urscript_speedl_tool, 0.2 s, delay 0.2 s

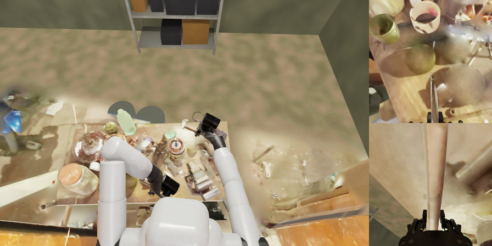R 75 1154 586, -21 95 25, -42 14 -89, 25. L -180 1157 247, -43 89 17, 47 5 88, 14. Camera 1189, 0 87 49, 100 1 0

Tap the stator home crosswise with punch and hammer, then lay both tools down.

speedl(in_tool([-0.092, -0.026, -0.137, 0.59, -0.53, -0.90]), a=5) # right
rq_move(255) # right
speedl(in_tool([-0.004, 0.128, -0.171, -0.24, -0.88, -0.66]), a=5) # left
rq_move(255) # left
